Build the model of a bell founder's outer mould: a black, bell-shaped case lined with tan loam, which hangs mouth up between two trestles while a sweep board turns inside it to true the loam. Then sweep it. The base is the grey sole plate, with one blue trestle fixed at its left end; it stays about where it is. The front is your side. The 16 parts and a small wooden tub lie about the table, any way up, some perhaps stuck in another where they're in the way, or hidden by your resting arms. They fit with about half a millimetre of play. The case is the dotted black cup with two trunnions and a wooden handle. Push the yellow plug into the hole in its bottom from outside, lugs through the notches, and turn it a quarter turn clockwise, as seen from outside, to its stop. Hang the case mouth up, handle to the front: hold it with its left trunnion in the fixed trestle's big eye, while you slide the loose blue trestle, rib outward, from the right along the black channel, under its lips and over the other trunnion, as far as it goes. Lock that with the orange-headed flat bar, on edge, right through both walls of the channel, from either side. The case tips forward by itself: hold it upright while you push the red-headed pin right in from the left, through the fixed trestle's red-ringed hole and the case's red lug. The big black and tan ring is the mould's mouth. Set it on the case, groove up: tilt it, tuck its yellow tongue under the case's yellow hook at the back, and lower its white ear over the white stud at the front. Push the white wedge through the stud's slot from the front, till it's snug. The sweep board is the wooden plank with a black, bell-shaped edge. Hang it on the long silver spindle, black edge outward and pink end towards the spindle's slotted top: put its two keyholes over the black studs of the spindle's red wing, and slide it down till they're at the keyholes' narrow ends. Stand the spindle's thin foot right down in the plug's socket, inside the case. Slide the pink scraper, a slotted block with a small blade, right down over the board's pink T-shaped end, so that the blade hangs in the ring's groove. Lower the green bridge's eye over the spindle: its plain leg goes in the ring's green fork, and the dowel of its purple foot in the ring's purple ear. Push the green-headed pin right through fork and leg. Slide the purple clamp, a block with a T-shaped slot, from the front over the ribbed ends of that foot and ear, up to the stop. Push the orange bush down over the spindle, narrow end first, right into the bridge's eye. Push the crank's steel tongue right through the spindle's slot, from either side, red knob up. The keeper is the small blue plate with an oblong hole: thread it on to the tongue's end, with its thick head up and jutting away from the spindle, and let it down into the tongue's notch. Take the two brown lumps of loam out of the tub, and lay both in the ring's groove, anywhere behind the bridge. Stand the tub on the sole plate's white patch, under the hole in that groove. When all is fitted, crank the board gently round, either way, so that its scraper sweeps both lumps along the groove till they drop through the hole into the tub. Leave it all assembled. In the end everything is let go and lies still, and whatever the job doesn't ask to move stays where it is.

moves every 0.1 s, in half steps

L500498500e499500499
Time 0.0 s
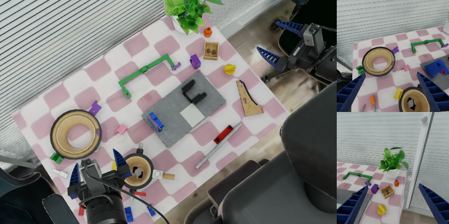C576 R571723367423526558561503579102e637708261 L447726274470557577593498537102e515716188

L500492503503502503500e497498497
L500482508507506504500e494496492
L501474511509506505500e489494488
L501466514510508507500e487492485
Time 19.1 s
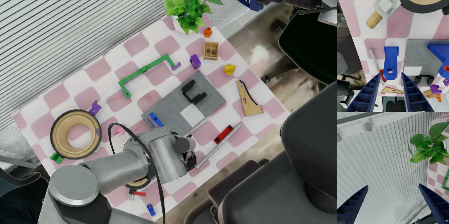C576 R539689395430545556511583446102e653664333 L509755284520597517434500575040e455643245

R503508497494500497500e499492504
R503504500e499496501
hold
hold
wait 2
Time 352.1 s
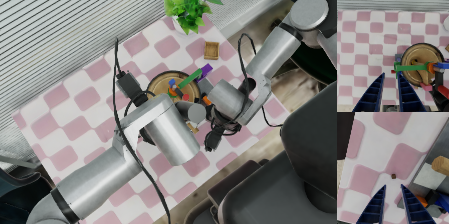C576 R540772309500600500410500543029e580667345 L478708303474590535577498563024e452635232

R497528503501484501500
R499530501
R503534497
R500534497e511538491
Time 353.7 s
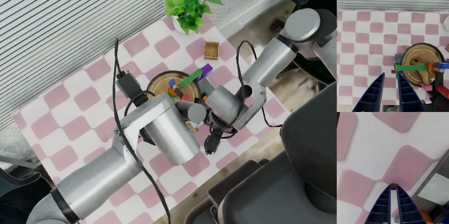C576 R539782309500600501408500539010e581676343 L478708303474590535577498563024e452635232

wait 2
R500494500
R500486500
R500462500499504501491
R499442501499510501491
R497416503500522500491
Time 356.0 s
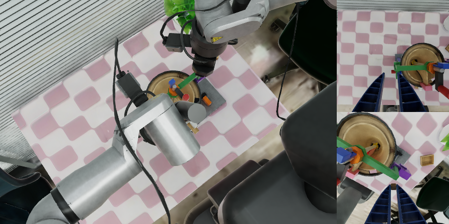C576 R519719338499600500531500595010e580631344 L478708303474590535577498563024e452635232

R391500507501554501491
R385502493500552500491e392510437
R388504493500552500491e389516423
R409526502504550501491
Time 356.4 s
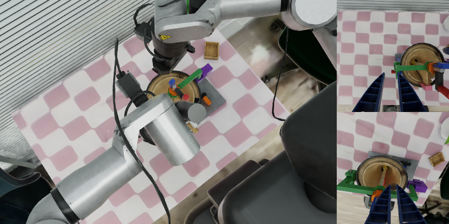C576 R497720337499600500565501576010e560636333 L478708303474590535577498563024e452635232

R435552500501550501491
R469578499500540500491
R490588499500530500491
R501564501500516500491
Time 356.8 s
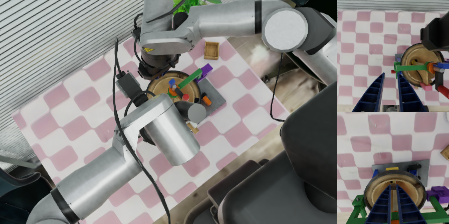C576 R491735337498600500582501557010e553645328 L478708303474590535577498563024e452635232

R501536501
R499514501
R499506501
hold
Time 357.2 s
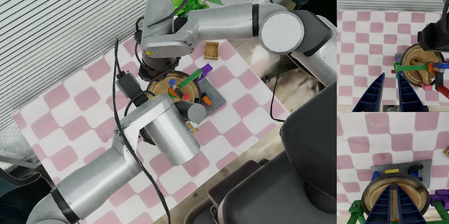C576 R491738337498600500583501555010e552647327 L478708303474590535577498563024e452635232

hold
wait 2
R503506506501500499491
R505510510
R503512506
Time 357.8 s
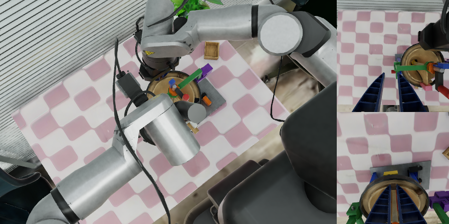C576 R491739338499600501583501555010e552648327 L478708303474590535577498563024e452635232

R500512503
R500510500
R500508500
R500504500
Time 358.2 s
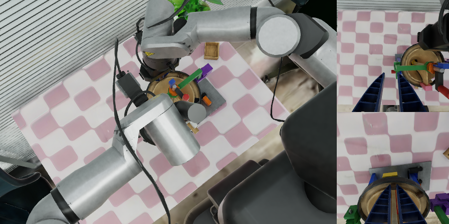C576 R492741338499600501583500556010e552650327 L478708303474590535577498563024e452635232

hold
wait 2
R500500500500500500514
R500500500500500500508
hold
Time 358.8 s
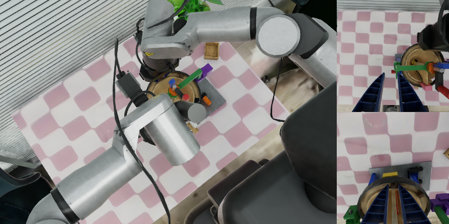C576 R491741338499600501583500556019e552650327 L478708303474590535577498563024e452635232

hold
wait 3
R500490500
R500480500
R500458500
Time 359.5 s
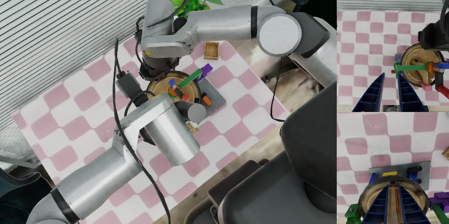C576 R492738338499600501583500556018e552648327 L478708303474590535577498563024e452635232

R500442497
R499460499
R499484499
R503498497
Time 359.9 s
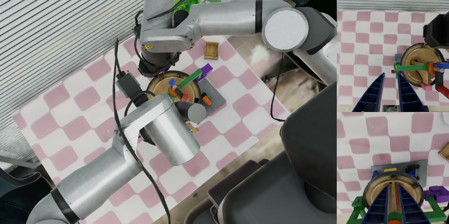C576 R491732338499600501583500555018e553644328 L478708303474590535577498563024e452635232

hold
hold
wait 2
R512492508503496503492
R523486516505492507492
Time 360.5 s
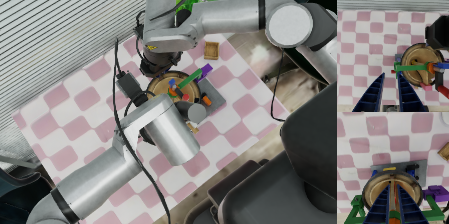C576 R493731339497600502582501557013e557642331 L478708303474590535577498563024e452635232

R550474537509486517500
R570468550514480523500
R591470558515476525500
R595476556517474526500
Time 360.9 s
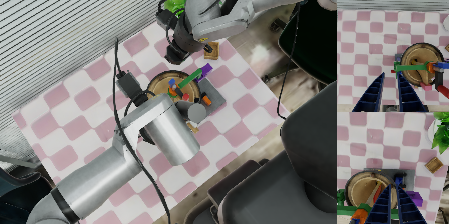C576 R506726350479597511572508569010e581630344 L478708303474590535577498563024e452635232

R596488557517472529500
R598496556517472532500e679510532
R592522551516474530500e668540520
R580540540516474530500
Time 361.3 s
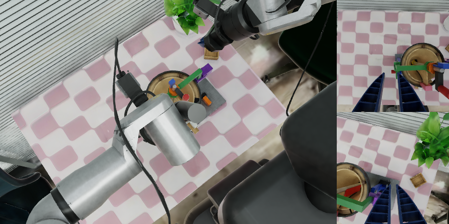C576 R523726363453587518553511584010e612632350 L478708303474590535577498563024e452635232

R565574529514476529500
R553600521513478525500
R550616513511478524500e568602494
R546618518513478525500e569624484
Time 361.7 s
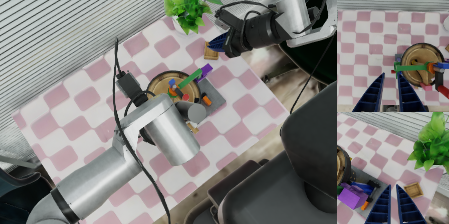C576 R531742367433573516533509594010e628647348 L478708303474590535577498563024e452635232

R549624523513480528500
R551628522513480525500
R549622520511482524500
R542612522511484524500
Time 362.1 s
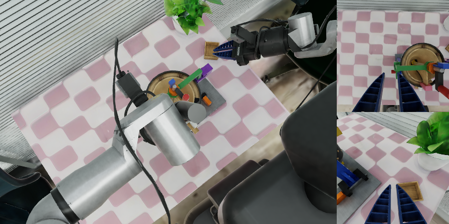C576 R538765371417556510514504599010e635672342 L478708303474590535577498563024e452635232

R533586517509490517500
R523560513506494508500e467554486
R509526508503496506500e476522500
R504512504
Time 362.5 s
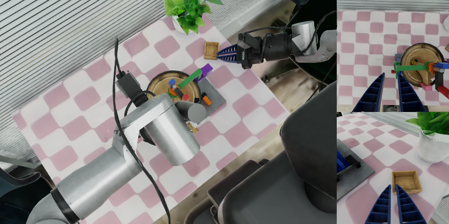C576 R542775374414550508510501600010e630683339 L478708303474590535577498563024e452635232

R499502499
hold
hold
R484512499
R467522500501498499500
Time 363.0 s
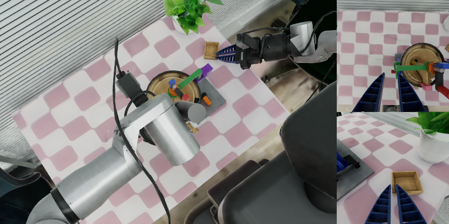C576 R540776374414550508510501600010e628685339 L478708303474590535577498563024e452635232

R465522500
R470518503
R479516502
R480512501
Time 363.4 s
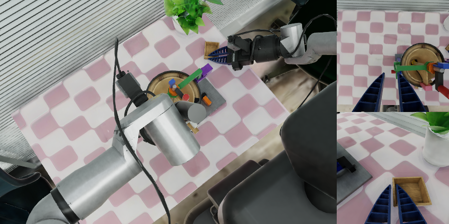C576 R534779374414550508509500600010e622688339 L478708303474590535577498563024e452635232

R486508501
R492506500
R497504500500498500490
R500502500500498500490
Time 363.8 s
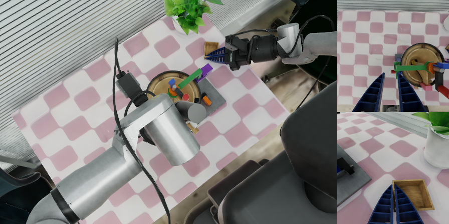C576 R533780374413550507509500600004e620689339 L478708303474590535577498563024e452635232

hold
R501504499
R501504499
R501504499
R501504499
R501504499
R501504499
R501504499
R501504499
R503504497
R503504497
R503496497
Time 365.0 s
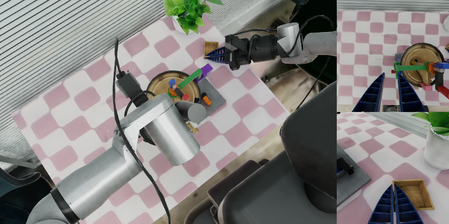C576 R532780374413550507508500600003e620689339 L478708303474590535577498563024e452635232

R503488497
R503468497
R504452496500496500498
R514450470500486500498
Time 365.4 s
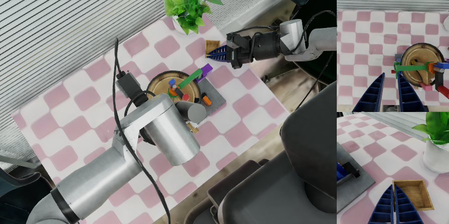C576 R533773372414550505506500600003e625683341 L478708303474590535577498563024e452635232

R526458445501478501498
R541478413500474500498
R550494394500472500498
R554502384500472500498
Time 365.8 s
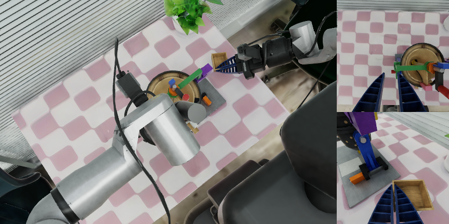C576 R541769355414550489487499599003e633677341 L478708303474590535577498563024e452635232

R555502385500472500498
R530500387497470500498e506478505
R507500391497470500498e488484513
R468496393500470500498
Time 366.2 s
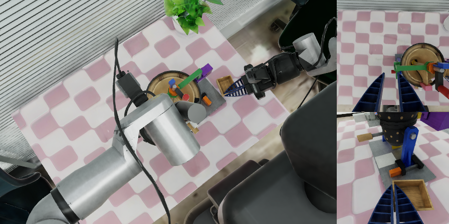C576 R546770332418550471466499594003e634674342 L478708303474590535577498563024e452635232

R445498394500470500498
R428492392500470503498
R428496395500470503498
R439506407500472503498e416514518
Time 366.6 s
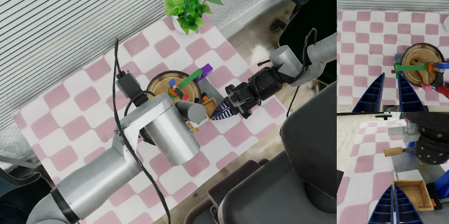C576 R533770311425549455448499585003e623677345 L478708303474590535577498563024e452635232

R449516425501474501498e413516513
R474526457501480499498
R486526482500488500498
R497518497
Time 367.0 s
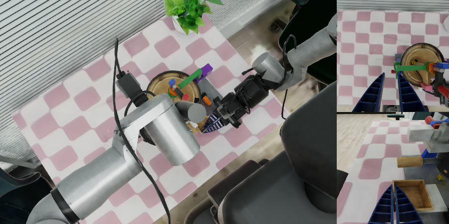C576 R527774303431549447438499579003e612680346 L478708303474590535577498563024e452635232

R499506499
hold
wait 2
R493500507503498503498
R487502515
